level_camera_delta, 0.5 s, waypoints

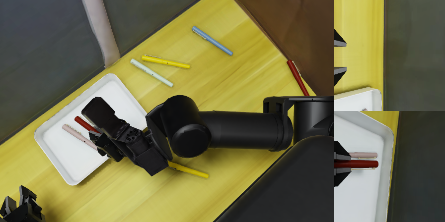R -171 770 118, -62 73 28, 58 19 79, 12. L -339 743 -35, -44 71 55, 78 -1 63, 31. Camera 857, 0 98 22, 100 0 0

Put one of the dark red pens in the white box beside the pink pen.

R446524480500484502488 L500500501500501501499
